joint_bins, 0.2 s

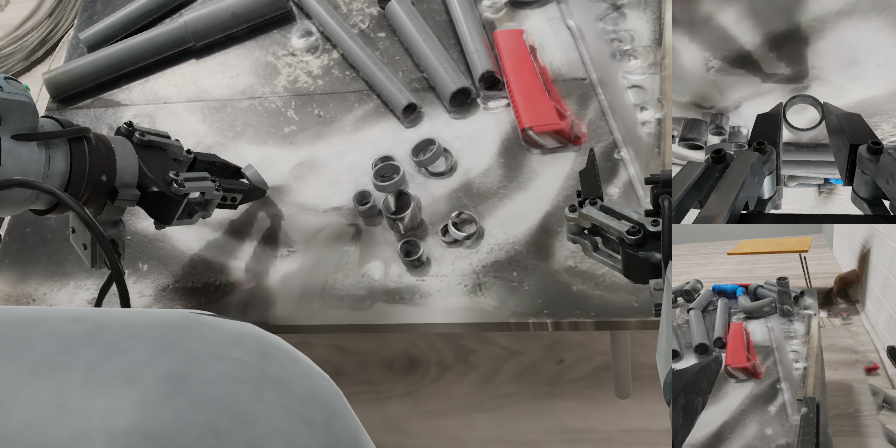R joints -102 72 31 127 16 -12 2, 416 -213 116, 95 14 -29, 14 -99 -3, 101. L joints -10 -27 79 -114 102 -24 15, 446 117 30, 44 -43 -79, 71 71 0, 26. Camera -3 -199 699, 50 29 -82, 15 -96 -25

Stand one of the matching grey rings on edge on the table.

128 128 128 128 128 128 128 255 130 127 129 130 130 130 128 53
